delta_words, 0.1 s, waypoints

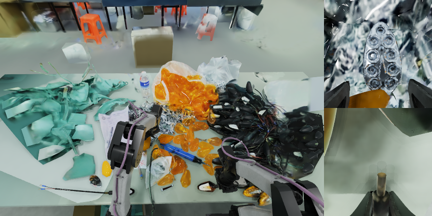R 287 809 220, -2 100 -4, 11 -4 -99, 14. L -84 790 499, -23 94 27, 81 3 58, 58. Camera 827, 0 74 67, 100 0 0

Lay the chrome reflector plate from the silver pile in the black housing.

R right 0 tipright 1 close 8 L left 1 down 3 away 9 tipaway 1 ccw 1 tipright 1 close 1
